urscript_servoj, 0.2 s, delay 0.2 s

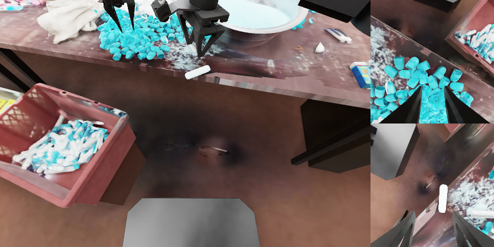R joints -85 12 84 -66 -89 65 88, 583 1 128, -6 12 -99, 88 48 1, 52. L joints 97 -17 -117 49 -54 -43 82, 703 197 107, -17 -6 -98, -30 95 0, 31. Torso joints 140. Base. Camera 220 24 384, 49 0 -87, 0 -100 0
servoj([-1.4902, 0.2180, 1.4704, -1.1565, -1.5481, 1.1381, 1.5320]) # right
rq_move(121) # right
servoj([1.7008, -0.2980, -2.0464, 0.8489, -0.9491, -0.7558, 1.4275]) # left
rq_move(176) # left
set_torso([0.140])
set_base([0.000, 0.000, 0.0000])

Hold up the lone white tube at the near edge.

servoj([-1.4838, 0.2180, 1.4698, -1.1443, -1.5233, 1.1673, 1.5206]) # right
rq_move(122) # right
rq_move(177) # left
set_base([0.001, 0.000, 0.0003])
